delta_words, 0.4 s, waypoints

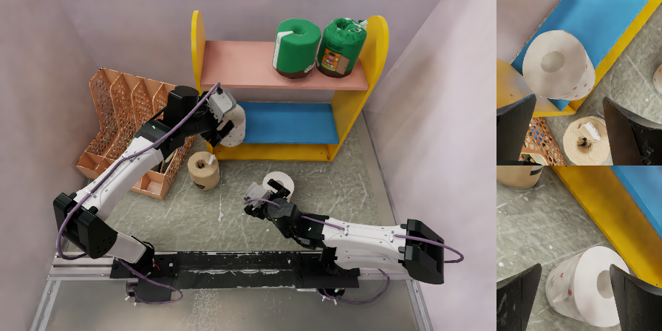R 72 804 384, -47 33 82, 64 -51 57, 76. L -68 644 540, 61 45 65, 59 29 -75, 75. Camera 946, 3 86 52, 100 -3 0

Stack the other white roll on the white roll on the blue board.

R right 32 up 6 tipaway 1 cw 14 tipleft 1 open 1 L left 59 down 4 near 53 tipnear 5 ccw 6 tipright 3 open 1
